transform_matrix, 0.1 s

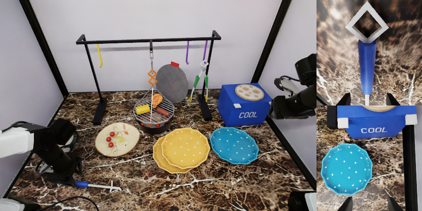R 268 -400 231, 49 0 -87, -1 -100 -1, 45. L 155 312 46, -3 -21 -98, 99 -13 0, 44. Camera -173 13 659, 76 -1 -65, -2 -100 -2
right matrix: 0.869 -0.009 0.494 0.268 -0.011 -1.000 0.000 -0.400 0.494 -0.005 -0.870 0.231; gripper: 0.045
left matrix: 0.122 0.992 -0.030 0.155 0.970 -0.125 -0.209 0.312 -0.211 -0.004 -0.978 0.046; gripper: 0.044

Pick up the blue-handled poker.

right matrix: 0.870 -0.009 0.493 0.268 -0.010 -1.000 0.000 -0.401 0.493 -0.005 -0.870 0.231; gripper: 0.046
left matrix: 0.130 0.991 -0.037 0.152 0.970 -0.135 -0.205 0.306 -0.208 -0.009 -0.978 0.022; gripper: 0.045
